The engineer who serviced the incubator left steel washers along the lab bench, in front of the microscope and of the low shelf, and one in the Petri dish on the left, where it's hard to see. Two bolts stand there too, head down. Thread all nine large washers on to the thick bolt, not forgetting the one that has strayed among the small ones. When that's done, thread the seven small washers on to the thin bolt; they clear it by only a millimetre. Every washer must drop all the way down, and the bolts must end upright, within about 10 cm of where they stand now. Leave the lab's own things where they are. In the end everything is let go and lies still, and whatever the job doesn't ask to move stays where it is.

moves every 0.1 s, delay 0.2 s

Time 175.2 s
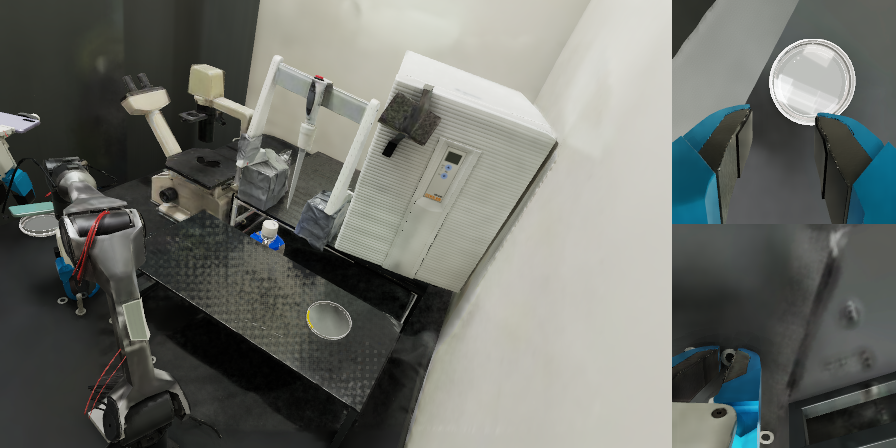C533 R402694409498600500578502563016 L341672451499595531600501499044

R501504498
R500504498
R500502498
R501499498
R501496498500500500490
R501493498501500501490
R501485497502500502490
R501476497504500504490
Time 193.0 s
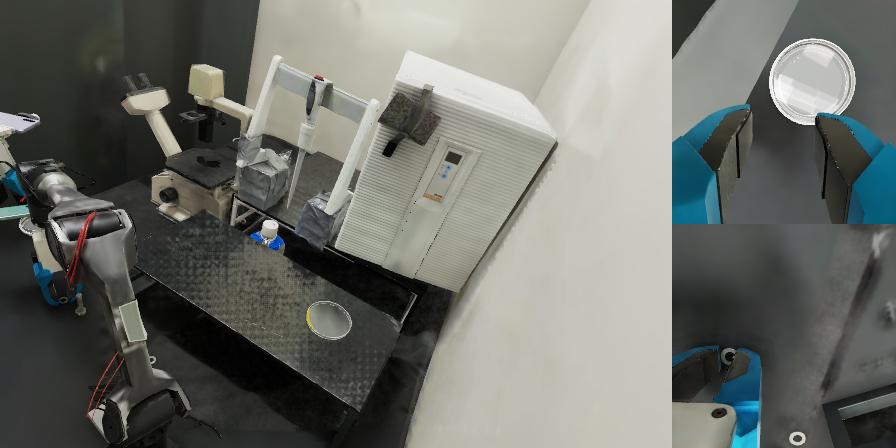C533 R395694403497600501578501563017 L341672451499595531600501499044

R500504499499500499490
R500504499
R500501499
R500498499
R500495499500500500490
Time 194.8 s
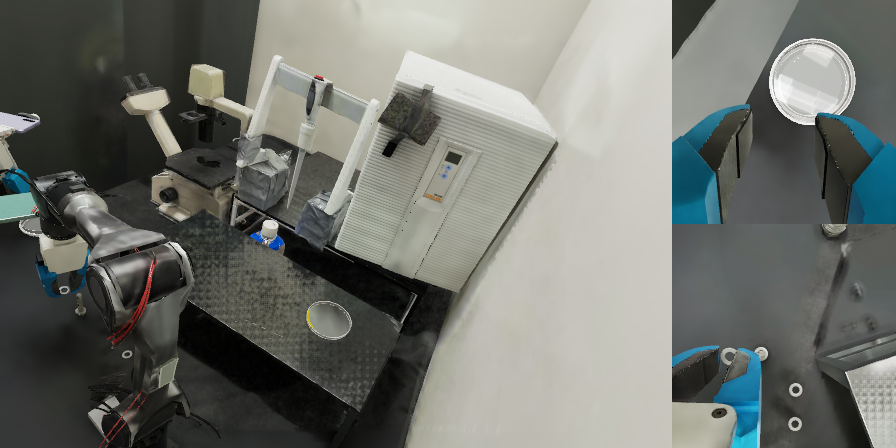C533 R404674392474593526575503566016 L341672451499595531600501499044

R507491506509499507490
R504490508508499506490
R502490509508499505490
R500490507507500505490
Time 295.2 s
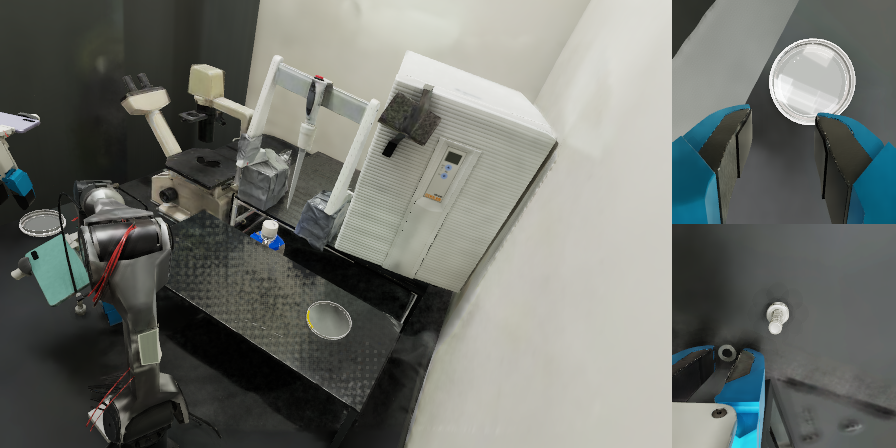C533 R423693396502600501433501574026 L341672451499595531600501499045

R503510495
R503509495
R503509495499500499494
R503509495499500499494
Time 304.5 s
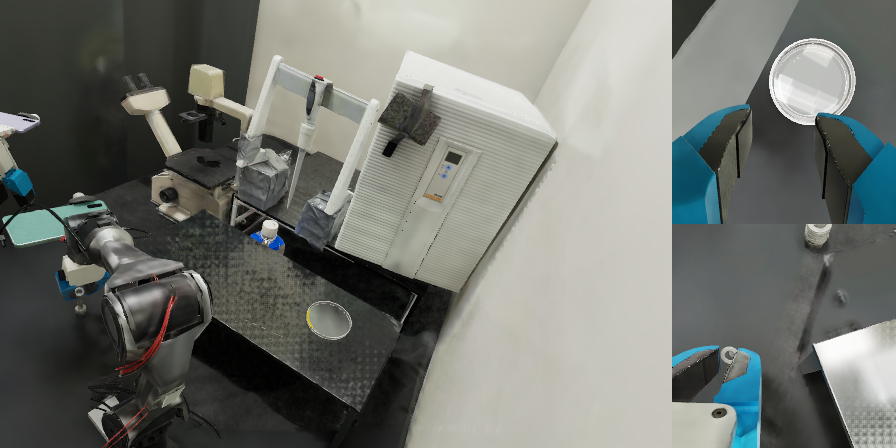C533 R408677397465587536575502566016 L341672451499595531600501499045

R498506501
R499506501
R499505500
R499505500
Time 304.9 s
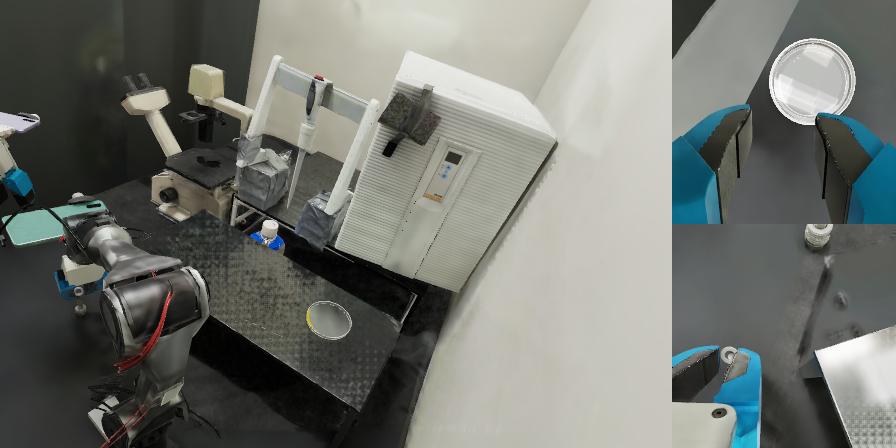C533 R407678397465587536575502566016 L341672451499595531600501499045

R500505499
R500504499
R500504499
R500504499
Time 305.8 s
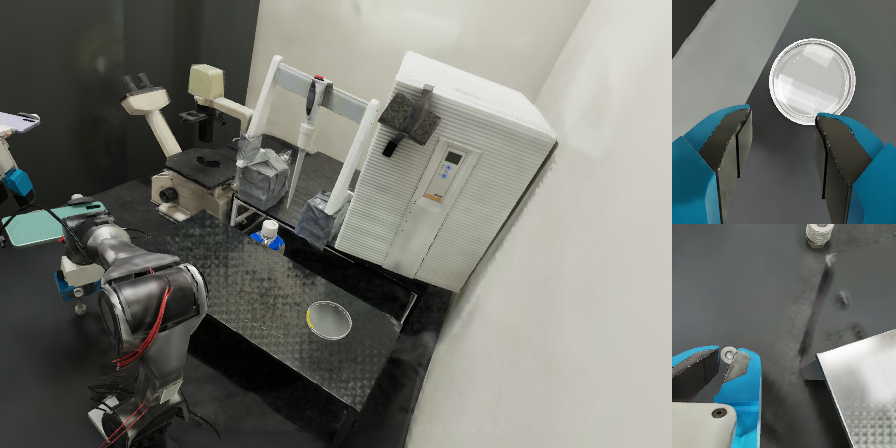C533 R407679397466587535575502566016 L341672451499595531600501499045

hold
R501501500
R501501500499500499490
R501502500497500498490
R501502500496500497490
R502502498495500496490
R502503496494499495490
R503503496493499494490
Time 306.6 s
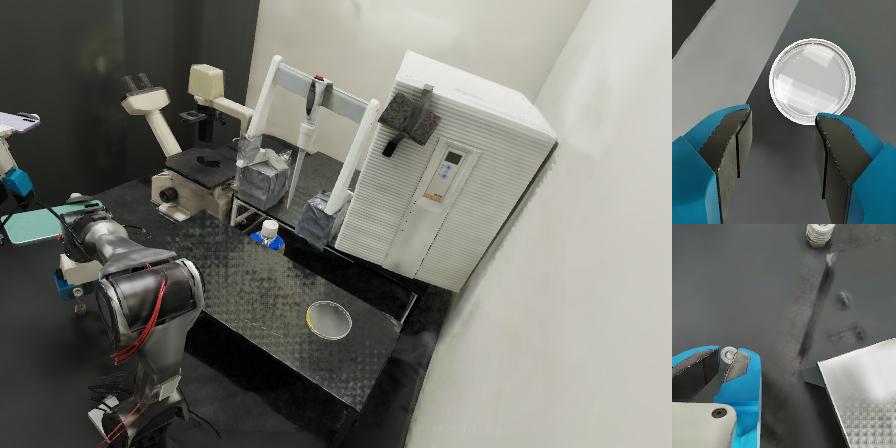C533 R407679398467588534575502566016 L341672451499595531600501499045

R503503496492500494490
R503503495492500494490
R502503495491500494490
R503503495491500493490
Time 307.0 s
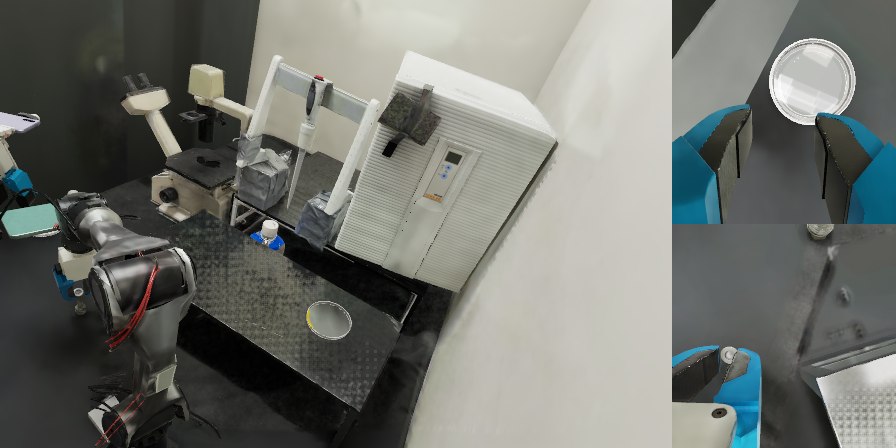C533 R407680398473592528574501567016 L341672451499595531600501499045

R503503494491500493490
R504504493490500493490
R504504493490500492490
R504505492489500492490
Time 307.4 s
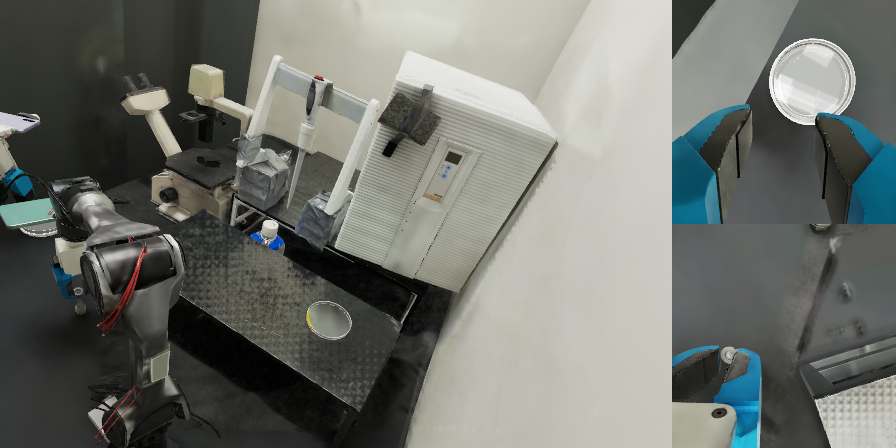C533 R406680399479595522575501567016 L341672451499595531600501499045

R505507491489500492490
R506506490491500494490
R507506489493500496490
R507506488494500497490
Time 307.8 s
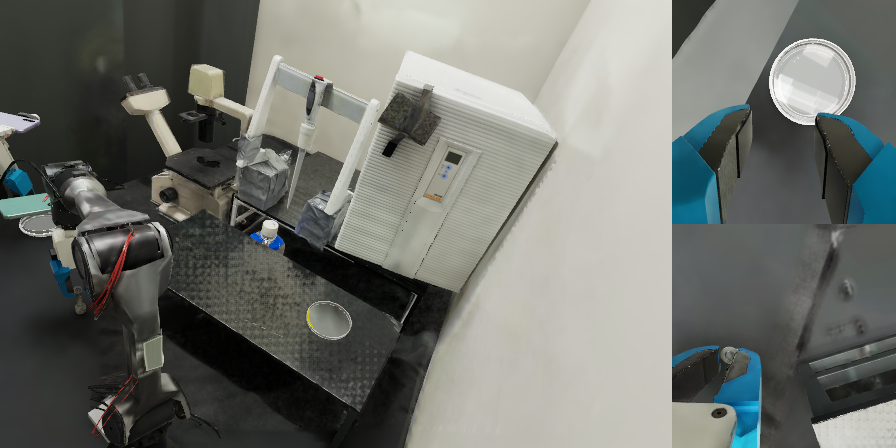C533 R406680400486598515575501566016 L341672451499595531600501499045

R507506489495500497490
R506506490496500498490
R506506490496500498490
R506506491496500498490
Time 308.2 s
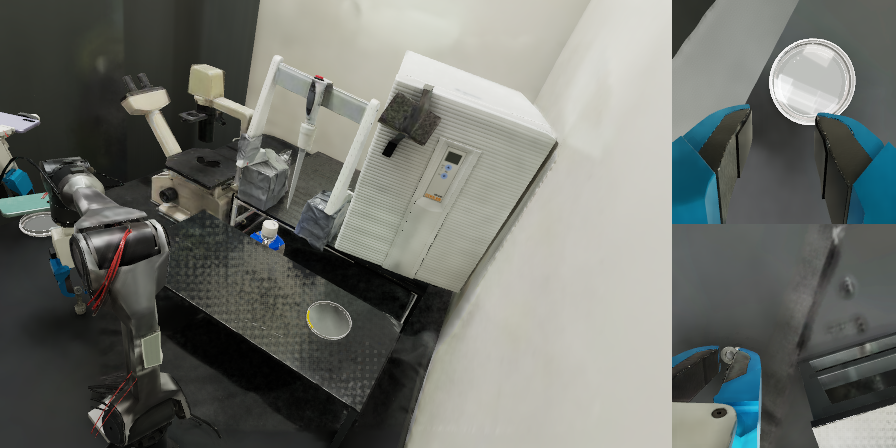C533 R406680400487598513575501566016 L341672451499595531600501499045

R505505492497500498490
R504505494
R503504495
R500502498
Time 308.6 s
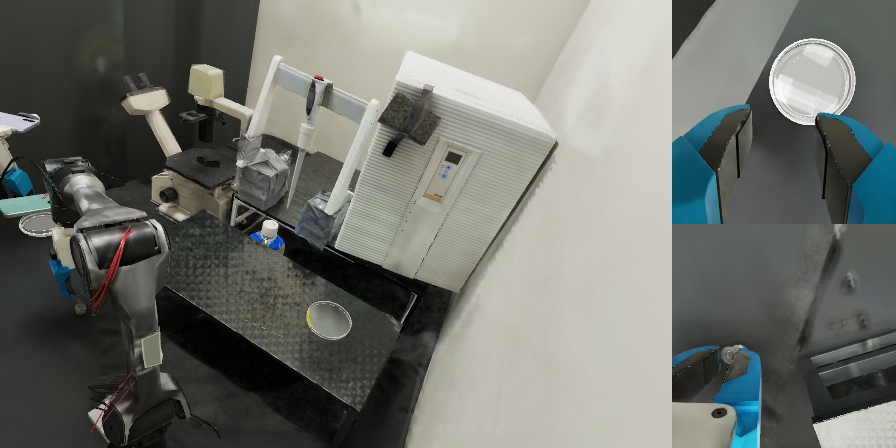C533 R408681398489599510575502566016 L341672451499595531600501499045

R496496503
R496495505
R496495505
R496495505
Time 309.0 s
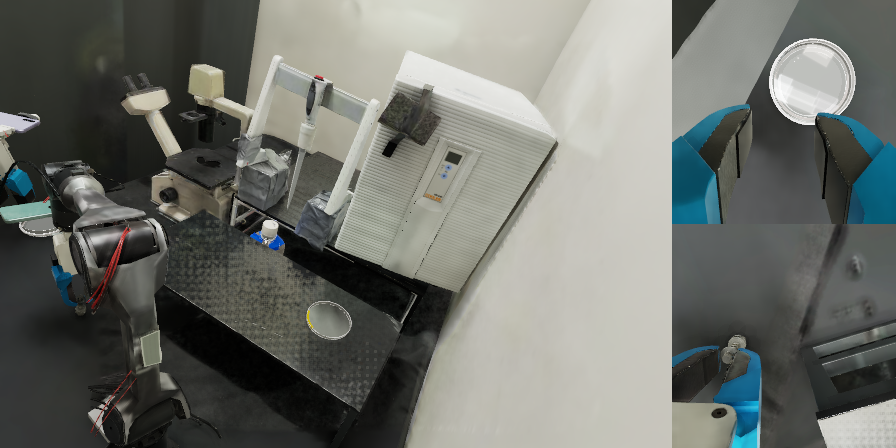C533 R409683396490599508575502566016 L341672451499595531600501499045

R497495504
R497496504
R498496503
R499498502
R499498501
hold
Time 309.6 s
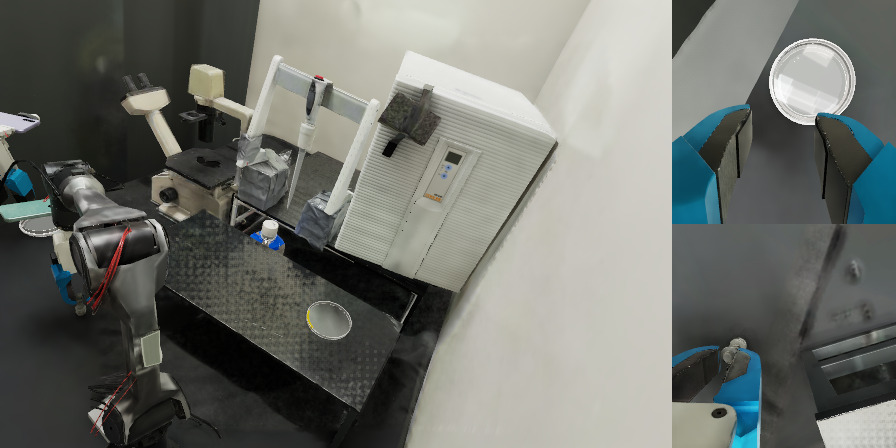C533 R408682397489599510575502566016 L341672451499595531600501499045

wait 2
R499501501498500499490
R500502500497500498490
R501506499495500496490
R504511496494499495490
R504513494494499495490
R504514494496499497490
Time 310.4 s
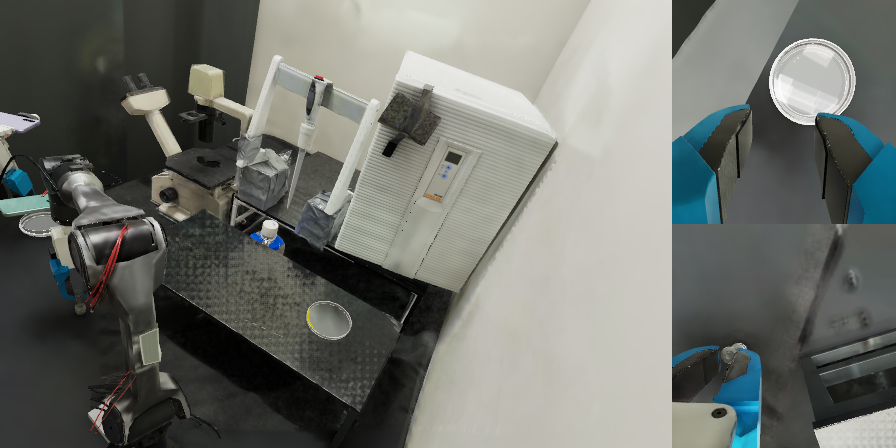C533 R407681399490599509575502566016 L341672451499595531600501499045

R504512495497499498490
R504511495497499498490
R504511495498499498490
R504511495498499498490
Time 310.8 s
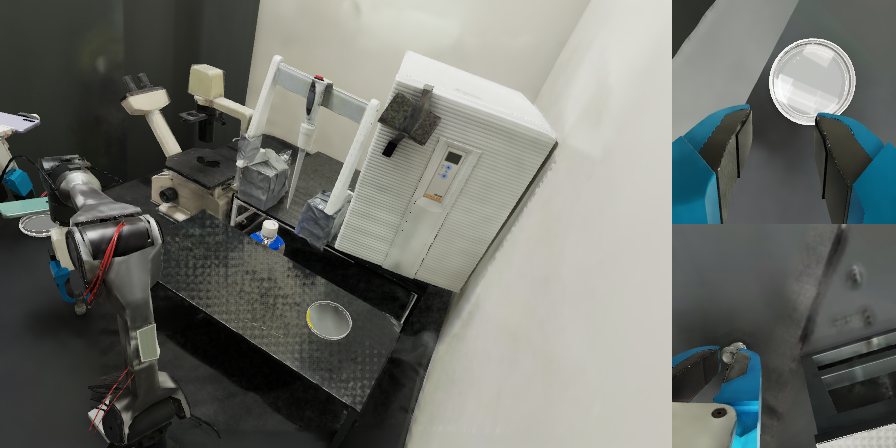C533 R407683398491599507575502566016 L341672451499595531600501499045

R504510495498500498514
R504509496498500498505
R504508496498500498507
R505508496498499498500
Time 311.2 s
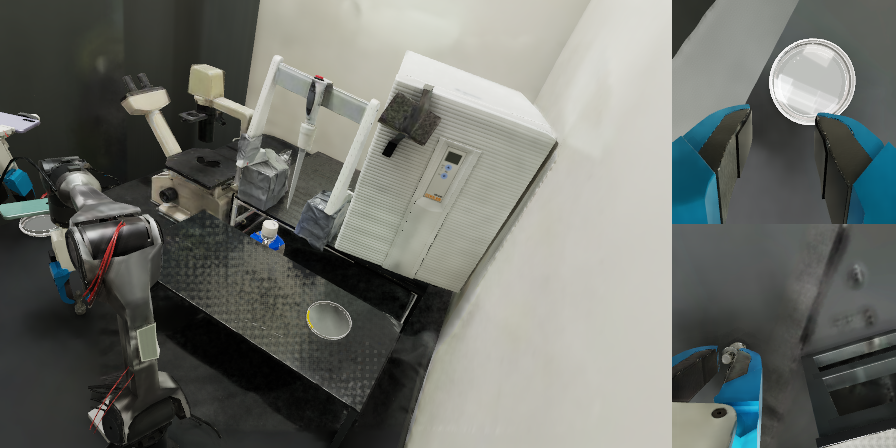C533 R407683398491599507575502566024 L341672451499595531600501499045

R504506496
R503502497
R503498498
R504495497
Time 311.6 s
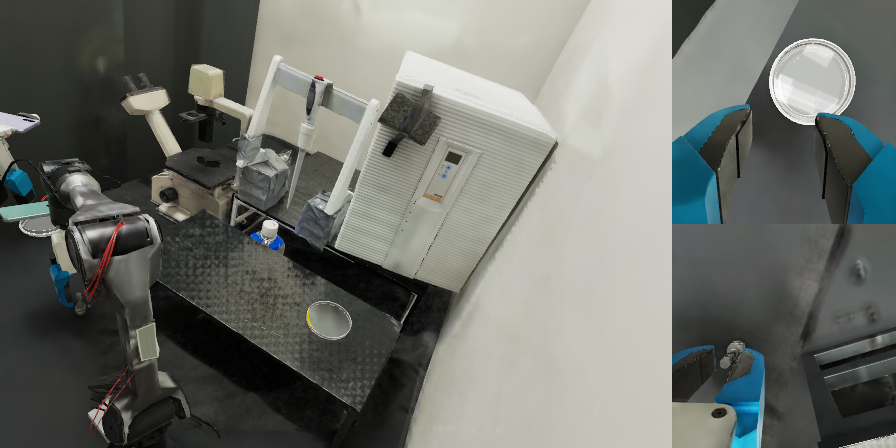C533 R407685397493600505575502566025 L341672451499595531600501499045

R507491494499497500500
R510487492500495500500
R513482486500493501500
R516479481501492502500
R517476472502488503500
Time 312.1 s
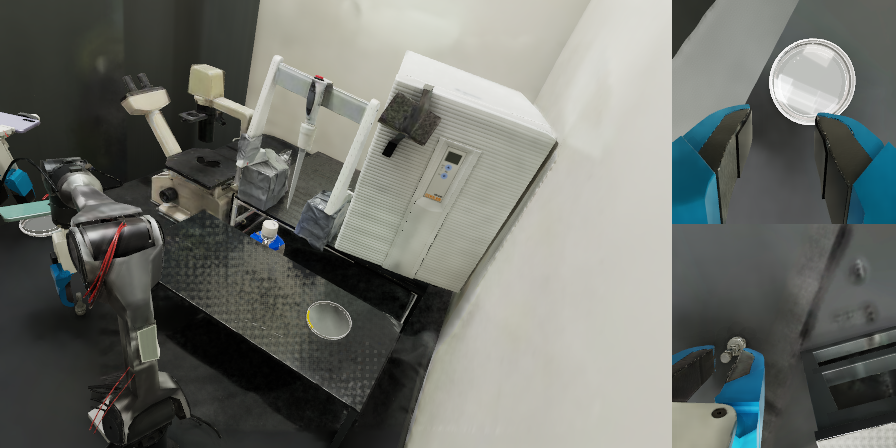C533 R409682396492599506573502569025 L341672451499595531600501499045

R518473465503484504500
R515475459504481505500
R511477456504480505500
R507485465503485503500
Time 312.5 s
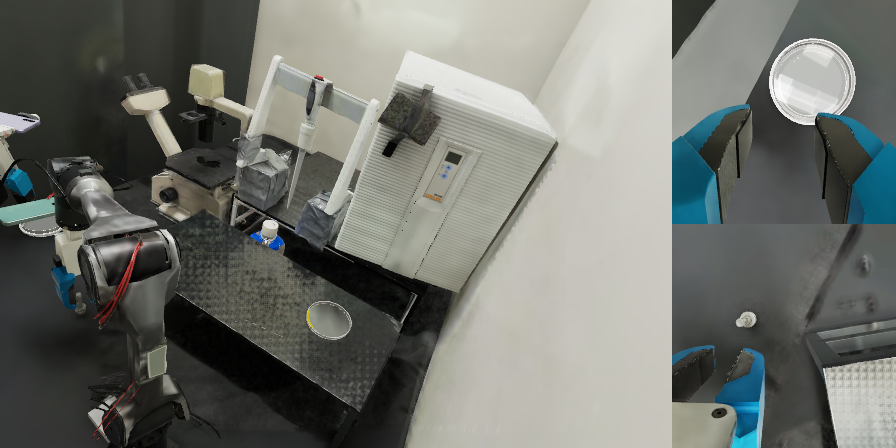C533 R414674388486599508562502578025 L341672451499595531600501499045

R504487464502485503500
R503488461502484504500
R503490466502486503500
R501491462502485503500
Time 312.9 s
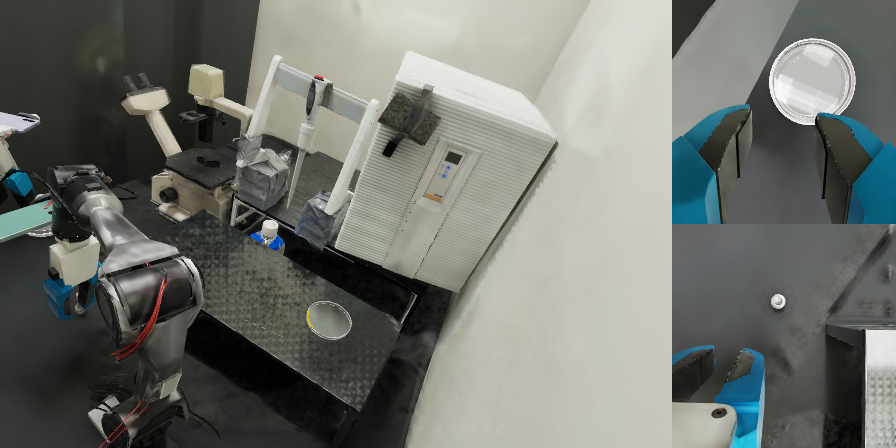C533 R415669377480597509548502588025 L341672451499595531600501499045

R499492459502485503500
R499493460502485503500
R498495458500487502500
R496496457500489502500
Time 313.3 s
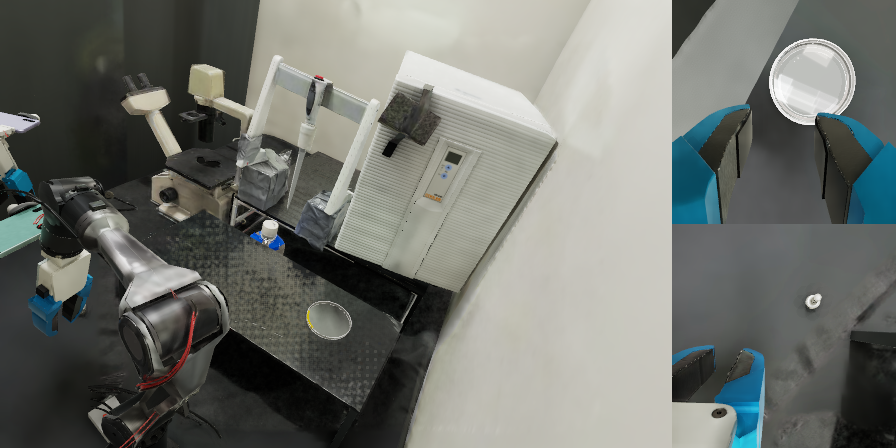C533 R415667367475596509535501594025 L341672451499595531600501499045

R496497456499491501500
R495500457498495499500
R495503463498498497500
R494504468498501497500
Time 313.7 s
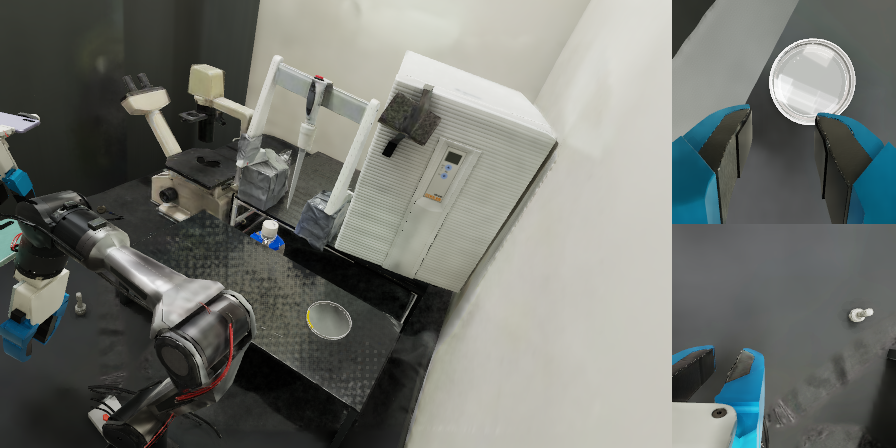C533 R411666350471596503521503598025 L341672451499595531600501499045

R498504481499502497500
R497506487500502496500
R495507490500501495500
R494507491500501495500
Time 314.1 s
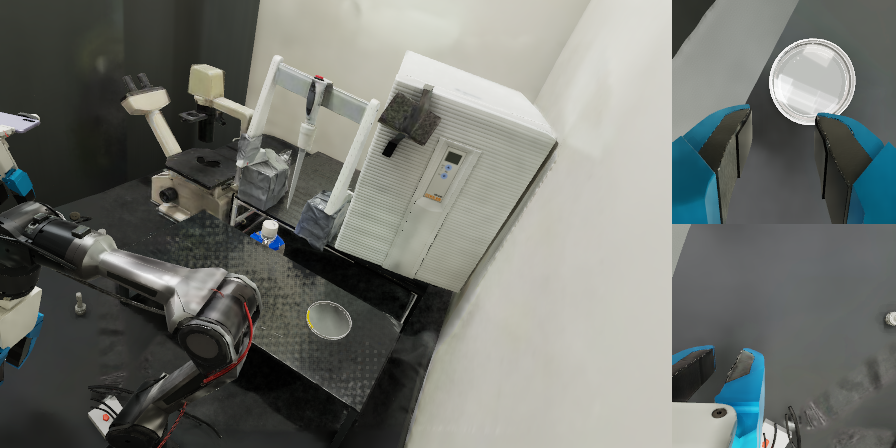C533 R409666341473596501521505598025 L341672451499595531600501499045

R492504493500501496500
R492501495
R492501498501500497500
R492502500
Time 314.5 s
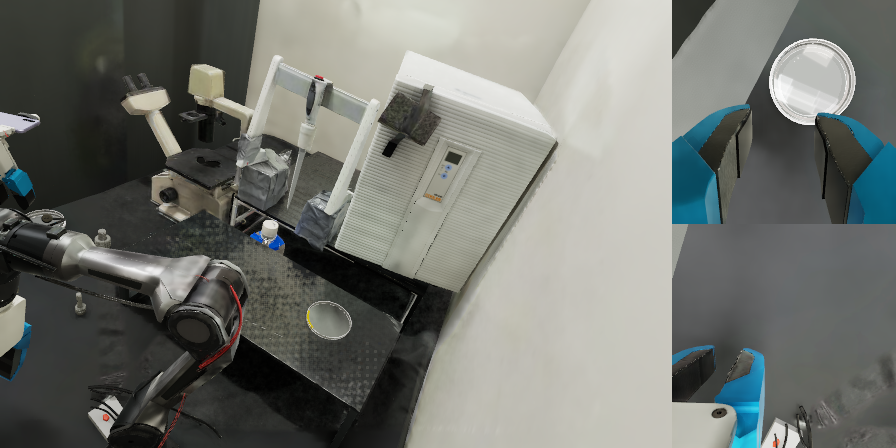C533 R408670337478598500521504598025 L341672451499595531600501499045

R492502501501500497500
R492502501
R493501501501500498500
R495499502
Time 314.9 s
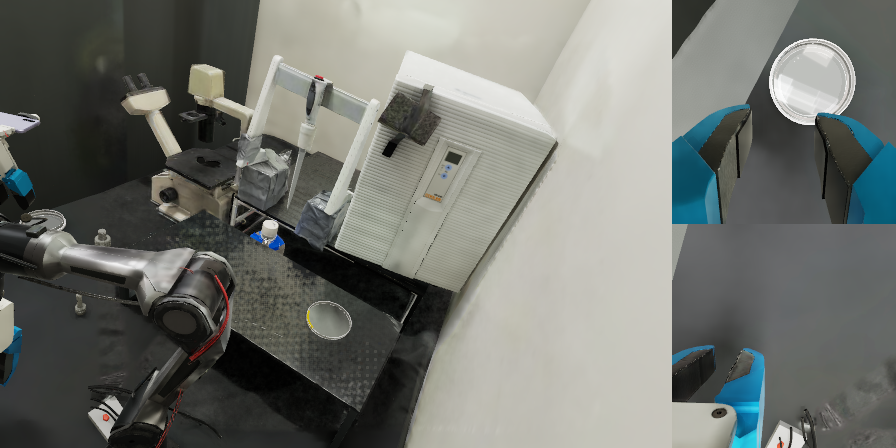C533 R406671336482598500521504598025 L341672451499595531600501499045

R496497503
R497496504
R498496504
R498497503
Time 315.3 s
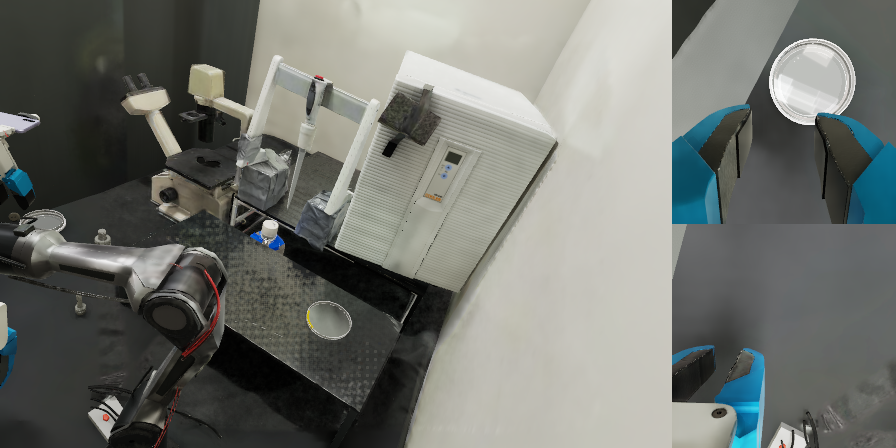C533 R405672335483599500521504598025 L341672451499595531600501499045

R499498503
hold
hold
hold
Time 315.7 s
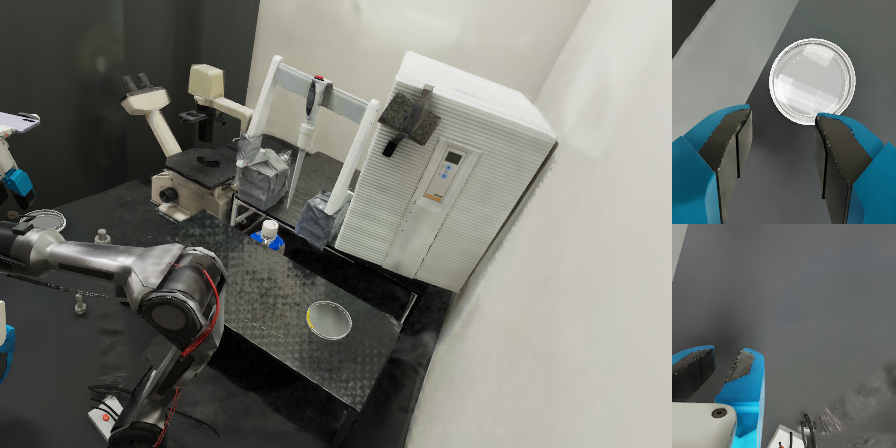C533 R404671336483598501521503598025 L341672451499595531600501499045

hold
hold
hold
hold
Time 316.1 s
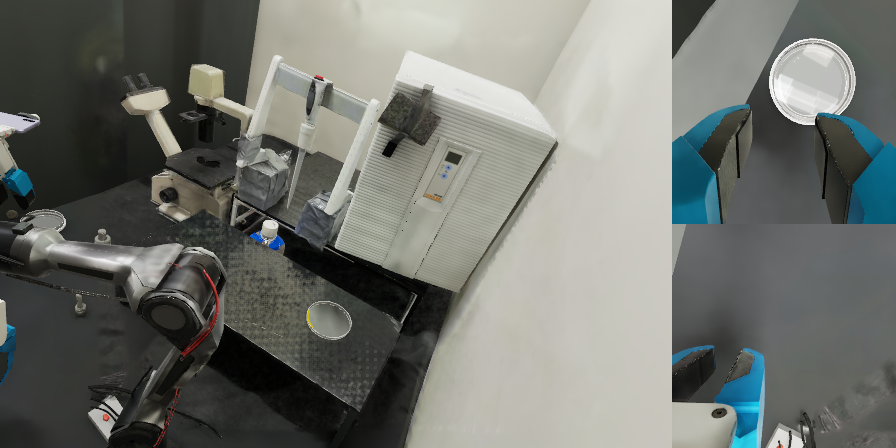C533 R404671336483599501521503598025 L341672451499595531600501499045

hold
hold
hold
hold
